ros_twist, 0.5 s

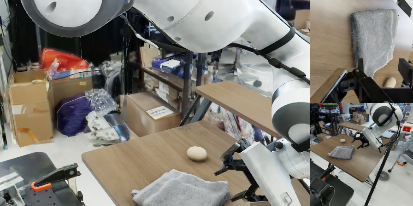R 614 -70 100, -26 67 -69, -24 65 72, 58. Camera 142 -596 592, 45 80 -40, 87 -49 0

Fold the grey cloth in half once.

twist: {linear: {x: -0.004, y: 0.039, z: -0.069}, angular: {x: 0.00, y: -0.01, z: 0.02}}
gripper: {position: 0.058}
